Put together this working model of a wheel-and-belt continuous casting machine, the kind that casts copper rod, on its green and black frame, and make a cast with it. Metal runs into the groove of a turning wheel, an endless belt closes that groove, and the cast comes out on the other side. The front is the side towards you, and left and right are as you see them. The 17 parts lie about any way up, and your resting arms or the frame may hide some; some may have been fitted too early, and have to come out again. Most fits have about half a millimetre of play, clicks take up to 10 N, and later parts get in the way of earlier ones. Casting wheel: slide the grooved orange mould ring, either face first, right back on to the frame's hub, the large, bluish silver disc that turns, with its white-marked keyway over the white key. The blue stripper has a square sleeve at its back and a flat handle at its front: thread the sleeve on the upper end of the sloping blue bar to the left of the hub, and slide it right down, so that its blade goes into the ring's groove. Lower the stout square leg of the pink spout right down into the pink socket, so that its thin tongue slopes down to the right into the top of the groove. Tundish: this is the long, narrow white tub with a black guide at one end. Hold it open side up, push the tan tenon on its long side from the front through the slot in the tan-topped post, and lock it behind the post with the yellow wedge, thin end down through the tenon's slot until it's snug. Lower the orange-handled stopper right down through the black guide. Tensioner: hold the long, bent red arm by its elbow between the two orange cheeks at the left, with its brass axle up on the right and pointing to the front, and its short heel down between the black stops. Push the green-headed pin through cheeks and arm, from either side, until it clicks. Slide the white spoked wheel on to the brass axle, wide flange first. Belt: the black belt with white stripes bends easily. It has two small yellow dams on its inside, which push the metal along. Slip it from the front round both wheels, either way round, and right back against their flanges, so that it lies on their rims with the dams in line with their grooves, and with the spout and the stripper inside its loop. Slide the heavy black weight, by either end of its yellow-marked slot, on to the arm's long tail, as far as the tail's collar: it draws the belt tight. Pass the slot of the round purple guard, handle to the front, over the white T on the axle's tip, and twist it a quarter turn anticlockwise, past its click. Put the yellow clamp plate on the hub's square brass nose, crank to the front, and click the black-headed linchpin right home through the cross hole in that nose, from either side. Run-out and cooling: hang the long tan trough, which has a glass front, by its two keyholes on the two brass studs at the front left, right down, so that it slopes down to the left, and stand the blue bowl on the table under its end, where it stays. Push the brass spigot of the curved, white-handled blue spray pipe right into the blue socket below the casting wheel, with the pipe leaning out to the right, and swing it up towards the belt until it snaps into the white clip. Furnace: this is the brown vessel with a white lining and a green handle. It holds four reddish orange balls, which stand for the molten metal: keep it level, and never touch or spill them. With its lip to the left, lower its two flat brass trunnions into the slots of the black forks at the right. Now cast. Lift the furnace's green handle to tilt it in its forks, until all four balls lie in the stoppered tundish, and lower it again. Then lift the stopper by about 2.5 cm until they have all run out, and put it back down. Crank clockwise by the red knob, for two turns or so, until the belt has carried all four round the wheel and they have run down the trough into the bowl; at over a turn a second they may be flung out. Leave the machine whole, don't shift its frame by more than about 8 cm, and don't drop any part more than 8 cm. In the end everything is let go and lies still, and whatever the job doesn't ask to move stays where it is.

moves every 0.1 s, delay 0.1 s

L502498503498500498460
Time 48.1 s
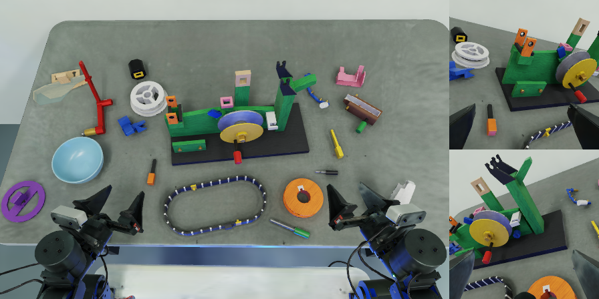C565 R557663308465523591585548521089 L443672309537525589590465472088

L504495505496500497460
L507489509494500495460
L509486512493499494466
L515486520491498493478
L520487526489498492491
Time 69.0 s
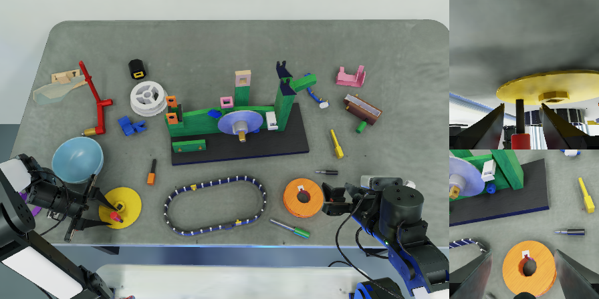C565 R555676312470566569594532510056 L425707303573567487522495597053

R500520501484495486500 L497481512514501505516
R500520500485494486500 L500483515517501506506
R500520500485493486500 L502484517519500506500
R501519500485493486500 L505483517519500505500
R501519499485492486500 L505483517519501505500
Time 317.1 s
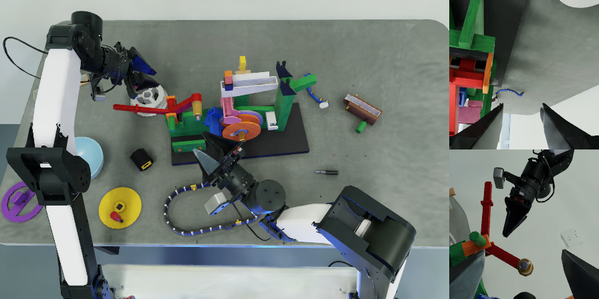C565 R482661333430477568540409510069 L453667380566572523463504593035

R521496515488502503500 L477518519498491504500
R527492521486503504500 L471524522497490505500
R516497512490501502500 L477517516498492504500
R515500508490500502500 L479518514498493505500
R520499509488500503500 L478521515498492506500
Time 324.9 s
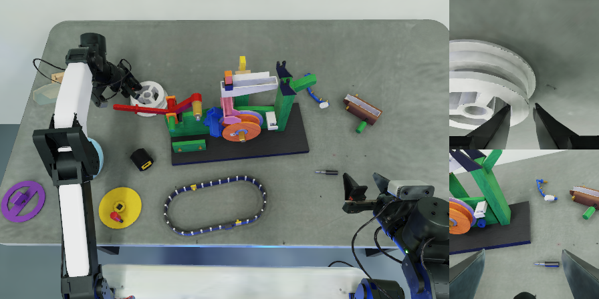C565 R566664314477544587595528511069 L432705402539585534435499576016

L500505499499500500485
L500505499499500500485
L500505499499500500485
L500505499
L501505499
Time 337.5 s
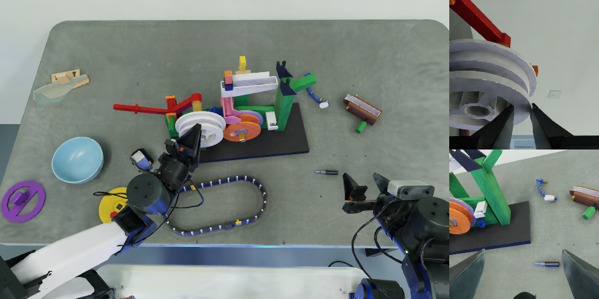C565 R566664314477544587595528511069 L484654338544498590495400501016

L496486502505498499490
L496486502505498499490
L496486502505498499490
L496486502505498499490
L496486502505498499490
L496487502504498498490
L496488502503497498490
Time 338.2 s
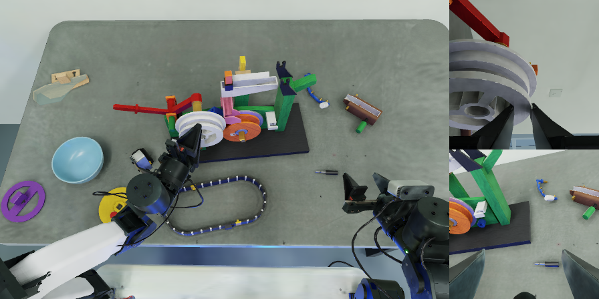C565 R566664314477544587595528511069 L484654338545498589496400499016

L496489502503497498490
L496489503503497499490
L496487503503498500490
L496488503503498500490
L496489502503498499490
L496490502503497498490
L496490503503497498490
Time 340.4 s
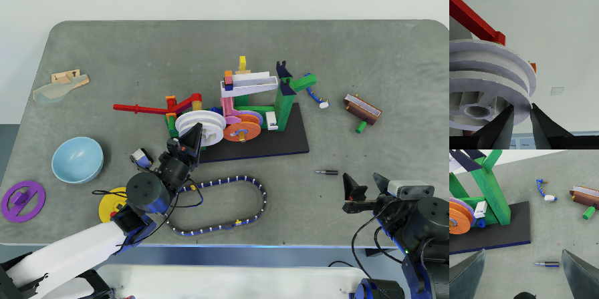C565 R566664314477544587595528511069 L484653338545498589499400498016

L496491503503496500490
L496492503502496500490
L495492503502496499490
L496495502501497499490
L498496501
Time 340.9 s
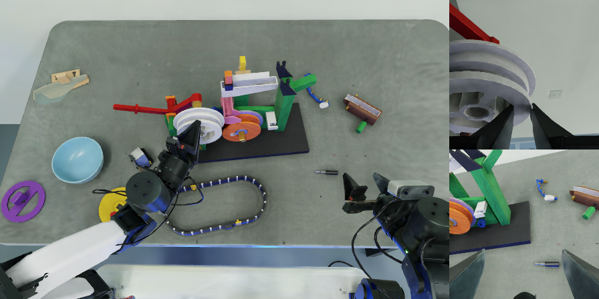C565 R566664314477544587595528511069 L482650340539495592499400495016

L505502497499503500490
L506503497499504500490
L506503496499504500490
L506503496499503500490
L506502496499503500490
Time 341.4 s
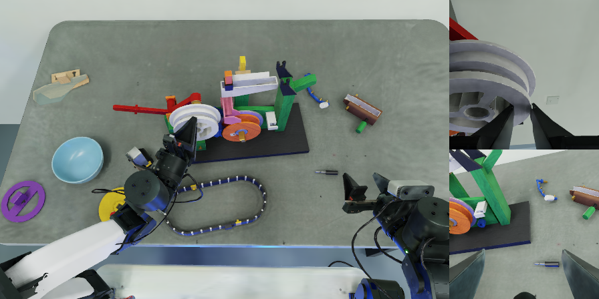C565 R566664314477544587595528511069 L482650340540495592500400494016

L505503497499503500490
L505503497499503500490
L505503497499503500490
L505502497499503500490
L506503496499503500490
L506503496499503500490
L505503497499503500490
L505503497499503500490
L505502497499503500490
L505503497499503500490
L506503497499503500490
L506503496499503500490
L506502496499503500490
L505503497499503500490
L504503497499503500490
L505502497499503499490
L505503498500503500490
L505503500501503500490
L504503502
L503502503501502500490
L503502500
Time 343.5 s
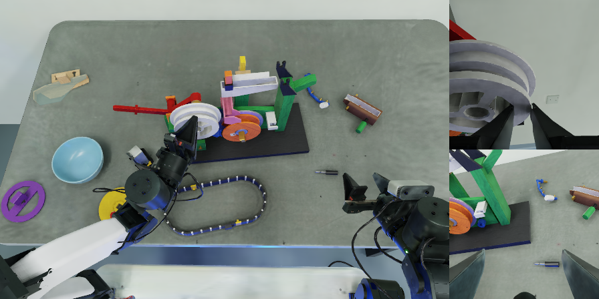C565 R566664314477544587595528511069 L482651341539493592500400493016

L505501498500503499490
L505501497500503499490
L505501497499503499490
L505501497499503500490
L505502497499503500490
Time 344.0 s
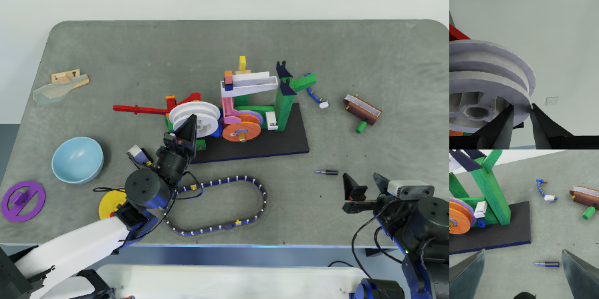C565 R566664314477544587595528511069 L482650342539493592500400492016

L505502497499503500490
L505502497499503500490
L506502498499503500490
L506502498499503500490
L506501498499503499490
L506502498499503499490
L506502497499503500490
L505501497499503499490
L505502497499503499490
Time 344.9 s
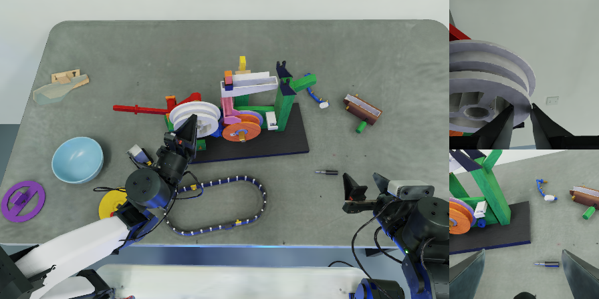C565 R566664314477544587595528511069 L482650342539493592500400492016

L505501497499503499490
L505501497499503499490
L505501497499503499490
L506501498499503499490
L507501498499503499490
L506501498499503500490
L505501498
L505502498
L505502498
L505501498
L505501498
L505502497
L505502497
L505502497
L505502498
L505501500
L504501503
L503501505
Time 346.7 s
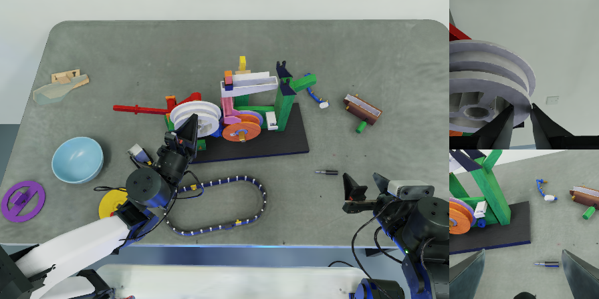C565 R566664314477544587595528511069 L483650342541493591500400492016

L501502507
L500501507
L501501506
L501501506
L501501506
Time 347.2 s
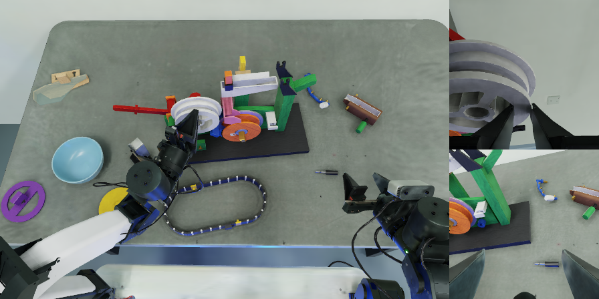C565 R566664314477544587595528511069 L482651345541494591500400493016

L500500506
L500500507
L500500506
L501501506
L500501507
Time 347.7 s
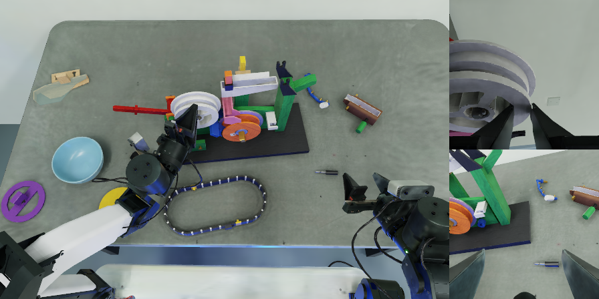C565 R566664314477544587595528511069 L482650348541494591500400493016

L501501506
L501501503
L501501501
hold
hold
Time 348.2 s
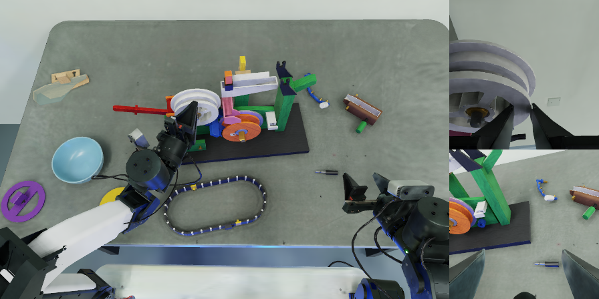C565 R566664314477544587595528511069 L482650350541494591500400493016

L501501500500501499515
L501501500500501499515
L501500500500500499513
L502504500
L499506492
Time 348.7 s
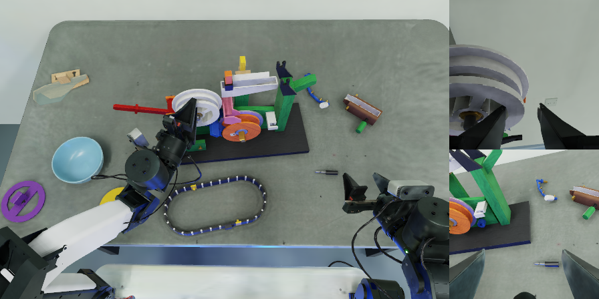C565 R566664314477544587595528511069 L482649350541492591499400491030

L495507485
L493511476495501500493
L494514471492501500493
L496520472485501498495
L499526475479500498500
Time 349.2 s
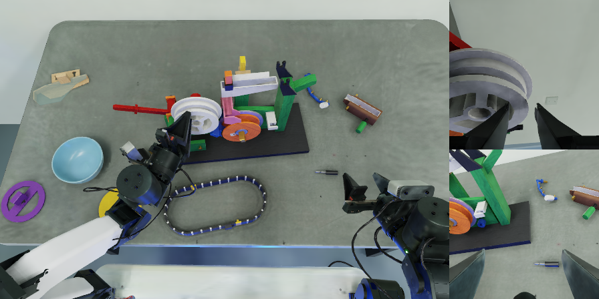C565 R566664314477544587595528511069 L478649340540494591496400496024

L504538477474502499500
L505542478472502500500
L504538478473502499500
L503537477473501498500
L502538476473501499500
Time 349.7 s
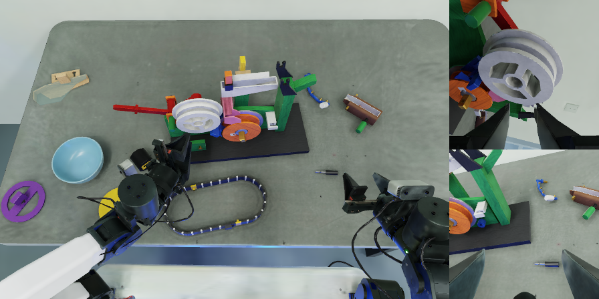C565 R566664314477544587595528511069 L478659331542523588491405530024

L502537475473501499500
L502536474474501499500
L503535472473502498500
L502535472473502498500
L501534472473501498500
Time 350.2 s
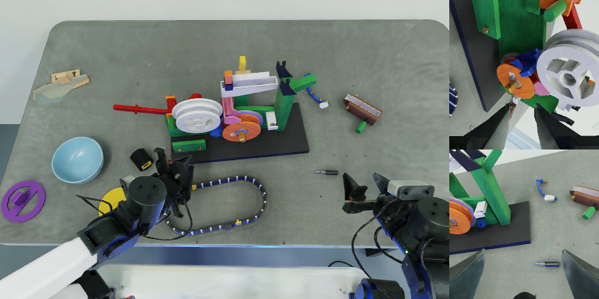C565 R566664314477544587595528511069 L479669322543550575487421560024

L501534471474501499500
L501533470474501499500
L501533470473502499500
L500532469473501498500
L499532469473501498500
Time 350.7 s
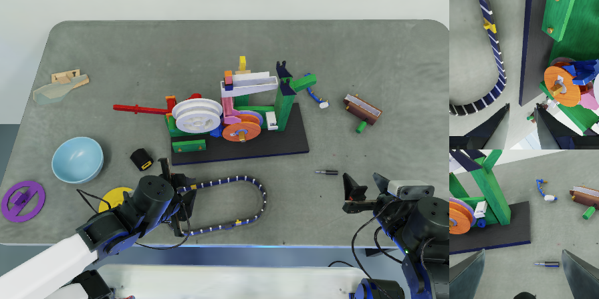C565 R566664314477544587595528511069 L480680312547570554485447583024

L499531469473501499500
L499530469473500499500
L499529468474500499500
L499528469475500498500
L499526472477500499500
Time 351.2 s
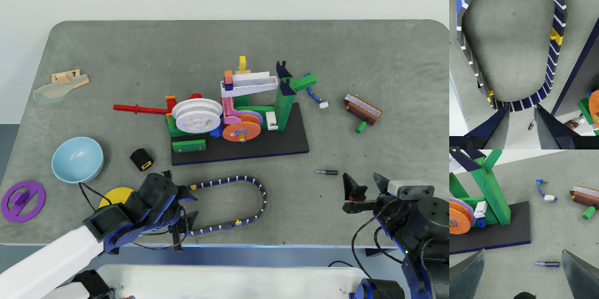C565 R566664314477544587595528511069 L481689302551581528483477596024

L499523476481500500500
L498520479484500501500
L497518480486500501500
L497517481486500501500
L497514483489500501500
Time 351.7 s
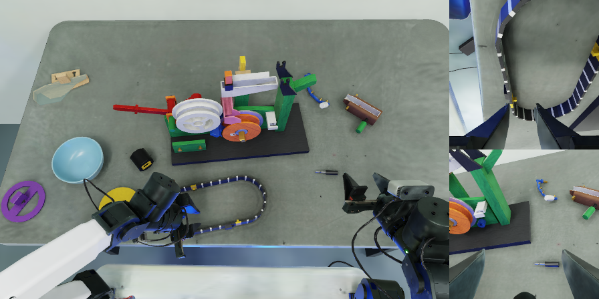C565 R566664314477544587595528511069 L482695297553584514483494598024

L497513486492500502500
L499513489494500502500
L500515490494500502500
L500515490494500502500
L498513490494500502500
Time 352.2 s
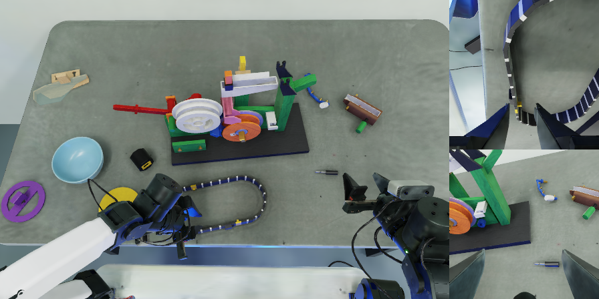C565 R566664314477544587595528511069 L483698296553584512482497598024

L497510490495500502500
L496509489495500503500
L496508489494500503500
L495508489494500503500
L495508489494500503500
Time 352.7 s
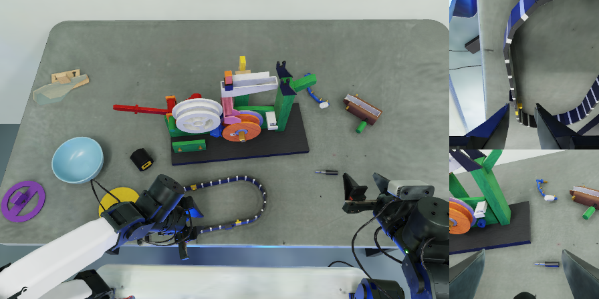C565 R566664314477544587595528511069 L484698296553584512482497598024

L495508490495500503500
L495508490495500503500
L495507490495500503500
L501514491495499503500
L507520491495498503500
L508523492495497503500
L505521493495498503500
L502519493495498503500
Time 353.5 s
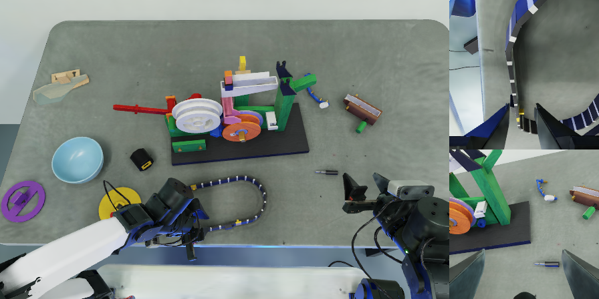C565 R566664314477544587595528511069 L488703297552584512481497598024

L500517492496499503500
L499515492496499503500
L499515492495500503500
L498515491495500503500
L498515490495500503500
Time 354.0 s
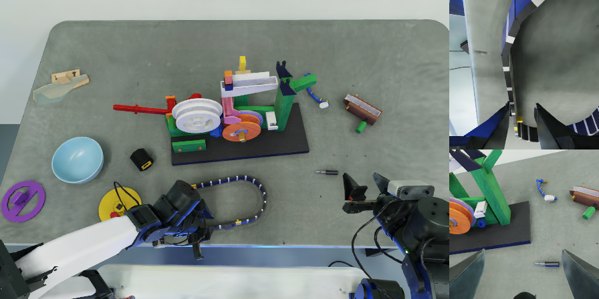C565 R566664314477544587595528511069 L490707297552584513480497598024

L498515490495500503500
L496513490495500503476
L495510490495500503476
L494509490495500503489
L494509490495500503500
